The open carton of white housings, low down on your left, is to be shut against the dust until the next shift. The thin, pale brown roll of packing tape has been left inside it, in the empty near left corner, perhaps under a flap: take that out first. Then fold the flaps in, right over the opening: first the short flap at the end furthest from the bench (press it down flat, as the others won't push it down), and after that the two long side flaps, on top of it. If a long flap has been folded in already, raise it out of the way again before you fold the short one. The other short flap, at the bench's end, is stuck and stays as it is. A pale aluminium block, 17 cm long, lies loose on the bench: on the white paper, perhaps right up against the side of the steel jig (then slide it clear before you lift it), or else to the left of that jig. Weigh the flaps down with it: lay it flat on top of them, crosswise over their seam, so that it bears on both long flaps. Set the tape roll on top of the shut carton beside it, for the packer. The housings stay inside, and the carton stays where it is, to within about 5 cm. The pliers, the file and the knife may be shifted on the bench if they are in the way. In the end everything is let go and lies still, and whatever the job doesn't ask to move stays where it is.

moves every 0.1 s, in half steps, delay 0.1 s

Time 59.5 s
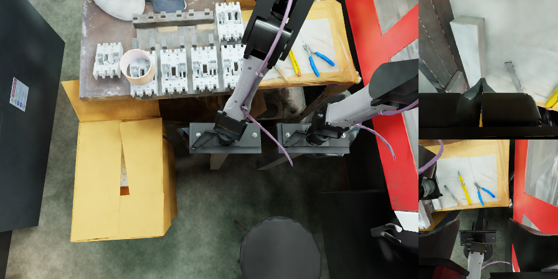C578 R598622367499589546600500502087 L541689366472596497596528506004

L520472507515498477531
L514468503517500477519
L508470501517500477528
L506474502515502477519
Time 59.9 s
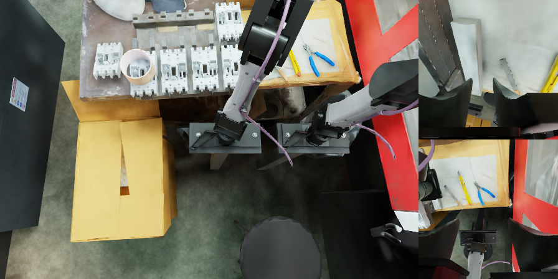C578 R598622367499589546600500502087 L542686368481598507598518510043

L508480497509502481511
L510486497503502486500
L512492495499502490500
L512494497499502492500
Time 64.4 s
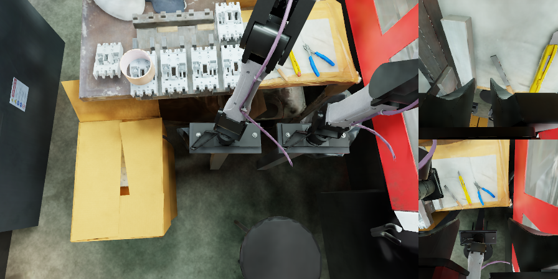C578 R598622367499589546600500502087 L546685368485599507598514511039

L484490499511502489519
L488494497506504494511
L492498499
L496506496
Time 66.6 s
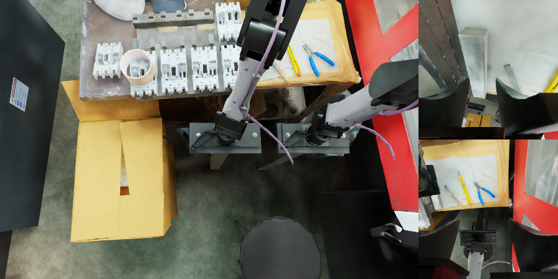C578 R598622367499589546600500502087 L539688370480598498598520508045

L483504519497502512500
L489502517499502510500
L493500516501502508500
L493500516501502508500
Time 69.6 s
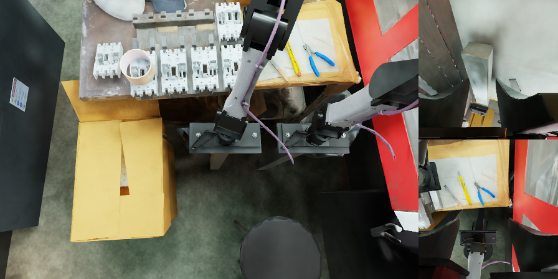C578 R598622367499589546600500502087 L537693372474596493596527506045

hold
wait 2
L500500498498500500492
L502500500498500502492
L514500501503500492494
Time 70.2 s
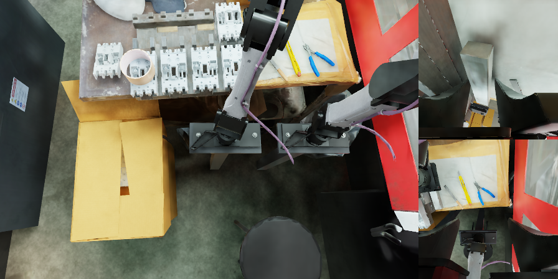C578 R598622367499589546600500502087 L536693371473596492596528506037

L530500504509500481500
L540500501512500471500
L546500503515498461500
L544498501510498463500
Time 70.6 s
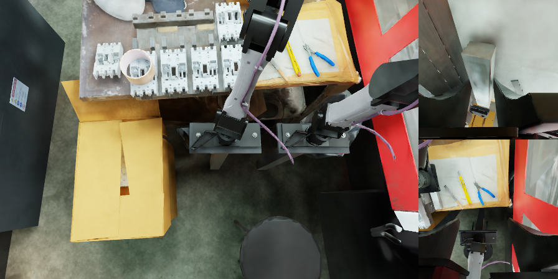C578 R598622367499589546600500502087 L537694371479598498597521506036

L542498497502498470500
L532496496501498478507
L526496496501498480508
L525496486501498482506
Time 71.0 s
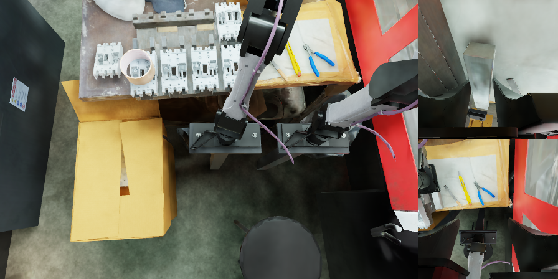C578 R598622367499589546600500502087 L539694371485599499599515506041

L519496479499498488500
L516496473497498488500
L516496475497498490500
L516498471495498492500
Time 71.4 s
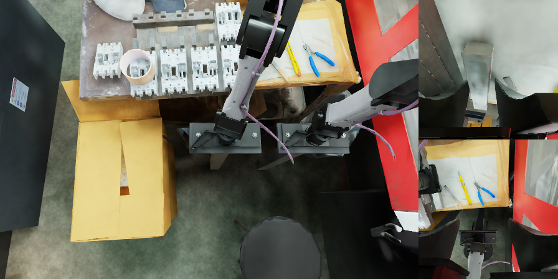C578 R598622367499589546600500502087 L539694371487599502599513507042

L516498463493498492500
L513498457493496492500
L513498451491496493500
L513500451488496495500
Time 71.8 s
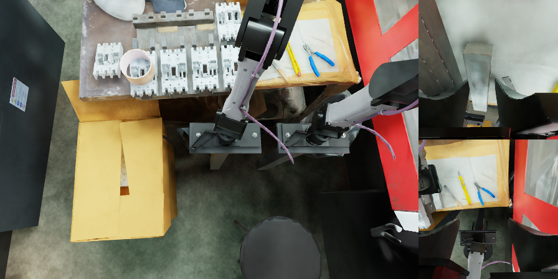C578 R598622367499589546600500502087 L540694372488599506599511507042

L513498453488496495500
L513498453486496495500
L513498453486496495500
L513498453486496495500
L513498453486496495500
L513498453486496495500
L513498453486496495500
L513498453486496495500
L513498453486496495500
L513498453486496495500
L513498453486496495500
L513498453486496495500
L513498453486496495500
L500500500500500500500
hold
L501502492
L503502490
L505500490496500500492
L507498489496500500492
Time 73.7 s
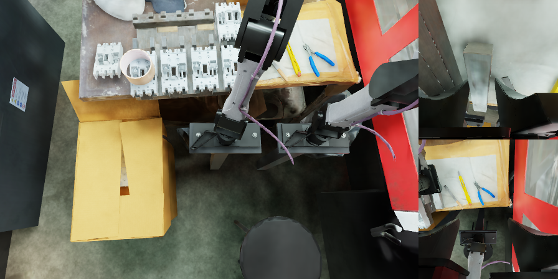C578 R598622367499589546600500502087 L539694372487599506599513507037

L509498491498500498461
L512498493498500496465
L512498493498498494467
L512498493498498494467
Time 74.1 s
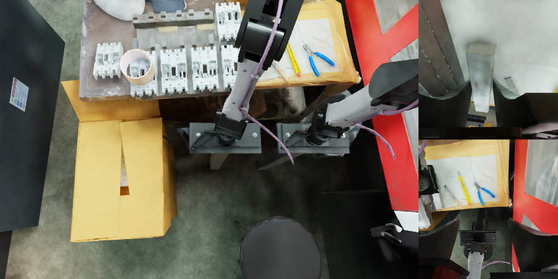C578 R598622367499589546600500502087 L539694372486599506599513507034

L514498493498498494467
L524484492
L532470494498500494490
L536446498498498494490
L542426505502498494490
L542434531513498491490
L538452536517498489490
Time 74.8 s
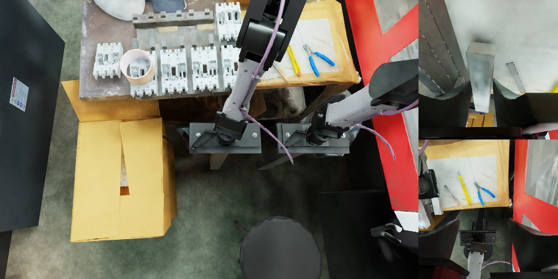C578 R598622367499589546600500502087 L540689368484599499599516506034

L530466526513498489490
L528468522511498491490
L528468522511500491490
L528468522511500491490
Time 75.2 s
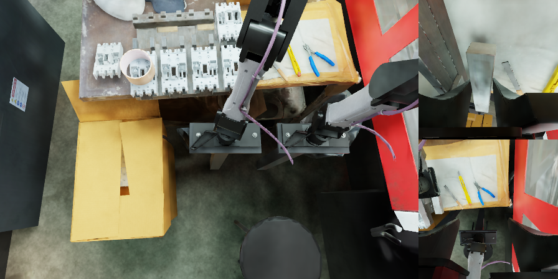C578 R598622367499589546600500502087 L541688369484599500599516506034

L523472521511500491490
L515480511508500493490
L508484505506500496490
L506486504506500496490
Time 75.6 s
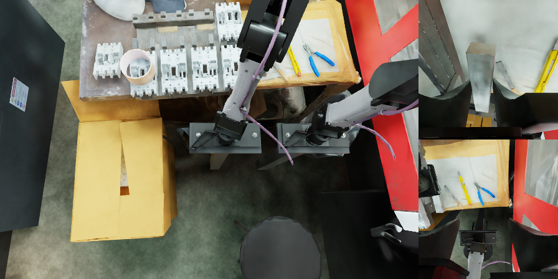C578 R598622367499589546600500502087 L543686371487599503599513507034

L504488504
L502494504
hold
hold
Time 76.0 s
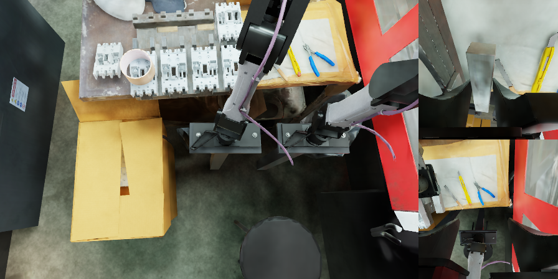C578 R598622367499589546600500502087 L544684371488599505599512507034

hold
L498454500500498500490
L496408500502496502490
L495372508508492499490
L493362514514490499490
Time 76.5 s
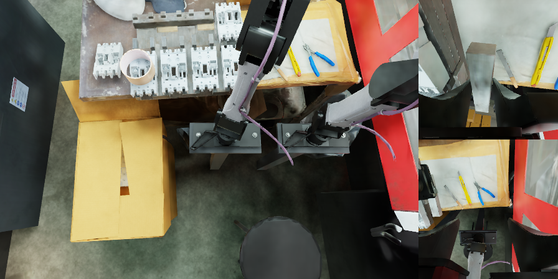C578 R598622367499589546600500502087 L544672370487599503599512508034

L462378506512484499490
L430400499510480501490
L407436494506476504490
L401462492504476504490
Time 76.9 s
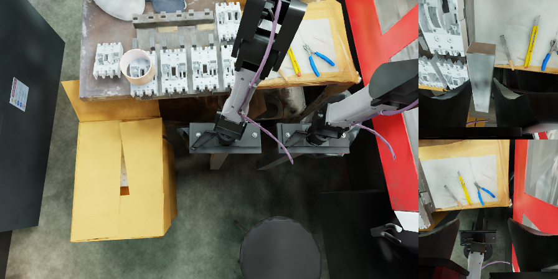C578 R598622367499589546600500502087 L537653370489599508598510518034

L403478490502480506490
L427490491498488506490
L425492485496490506490
L417494481496488506490
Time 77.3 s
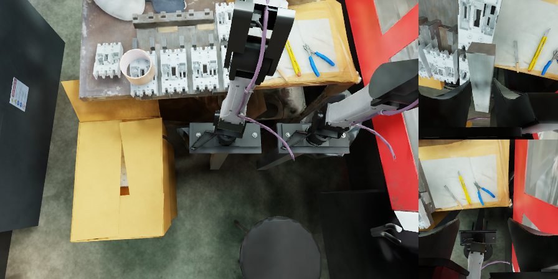C578 R598622367499589546600500502087 L526649369488599510595509529034

L402490478496484506490
L424496479496490506490
L426498477494492506490
L420498475492490507490
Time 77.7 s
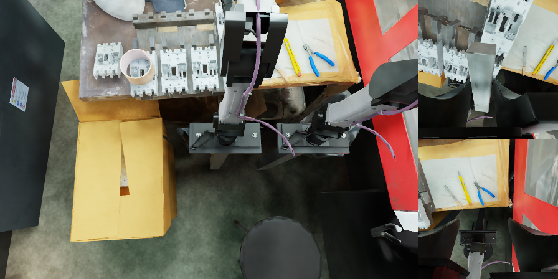C578 R598622367499589546600500502087 L514645368487599511593508537034

L404496474492486507490
L426498479494490506490
L428494477496490506490
L422490471498486506490
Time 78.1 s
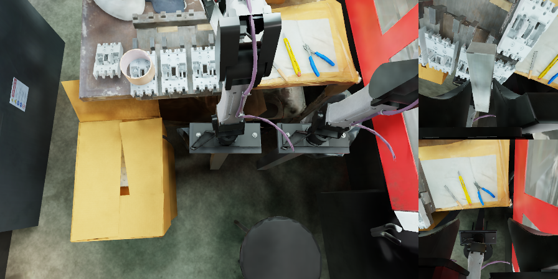C578 R598622367499589546600500502087 L503644365485599508589510545034

L407488464498482504490
L428490473498488504490
L434494468496486504490
L431496460496484504490
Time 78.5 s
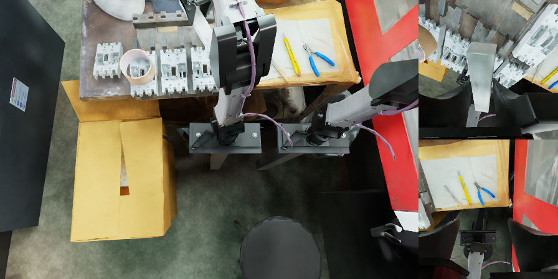C578 R598622367499589546600500502087 L490643360483598507583510555034

L416496449496478502490
L437496458496484502490
L441500456496484502490
L439502452496482502490
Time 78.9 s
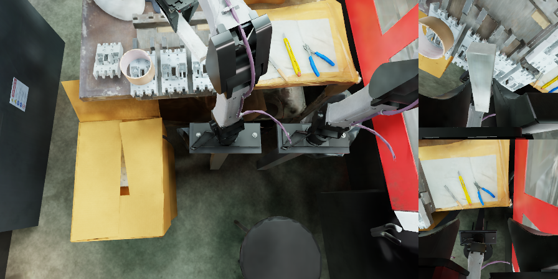C578 R598622367499589546600500502087 L481642355482598505576510564034

L426502439496476502490
L445506452494482500490
L445508452494484500490
L440508448494480498490
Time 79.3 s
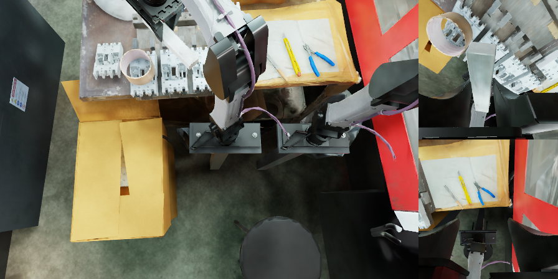C578 R598622367499589546600500502087 L472641347481598503567511573034

L428508439494476498490
L443508454494482498490
L443510458494484498490
L437514454494480496490
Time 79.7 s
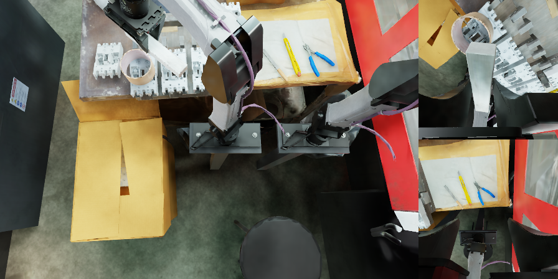C578 R598622367499589546600500502087 L463640339479598501557511582034

L424516443494476496490
L441518456494482496490
L443520456494484494490
L437522450494482494490
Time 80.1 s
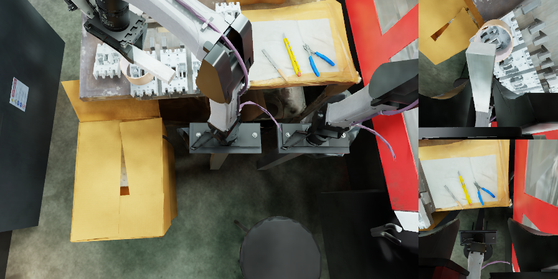C578 R598622367499589546600500502087 L454640332479598498545511588034

L426526437494476494490
L445526452494484494490
L451530449494486494490
L448534441496484496490
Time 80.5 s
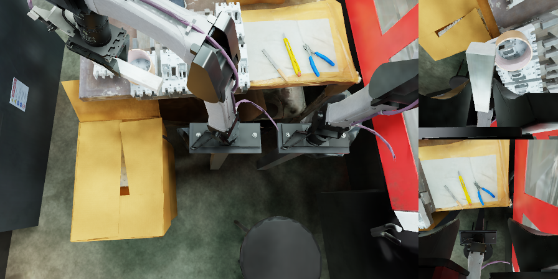C578 R598622367499589546600500502087 L446641324481598495535511593034

L439540426496480494490
L454538443495486492490
L464546442495488490490
L464550438495488492490
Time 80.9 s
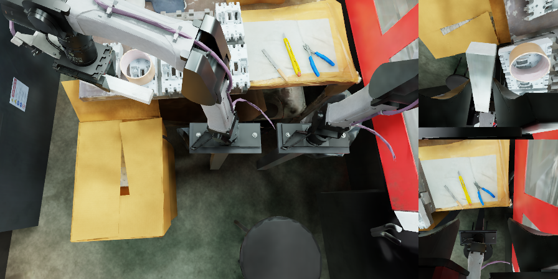C578 R598622367499589546600500502087 L439644315481598494524511596034

L465560422495486490490
L482562435493490484490
L486568435493492482490
L483570431495490484490
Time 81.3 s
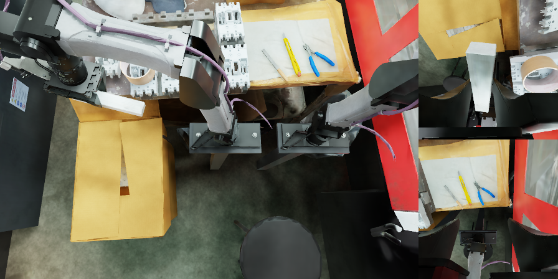C578 R598622367499589546600500502087 L434648306480598492516511598034

L479576417495488484490
L488568435495490482490
L490570437497492482490
L488572433497490484490
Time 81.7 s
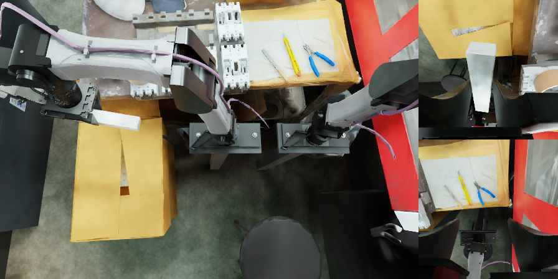C578 R598622367499589546600500502087 L431654296483598490509512599034

L484578417497488484490
L496568434497490482490
L496574438497492482490
L494578436497492484490
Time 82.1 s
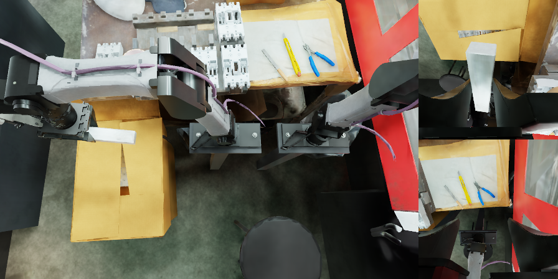C578 R598622367499589546600500502087 L427660287485598489502512599034

L491588422499488484490
L502578438499492482490
L504584446499494482490
L503592450499496484490
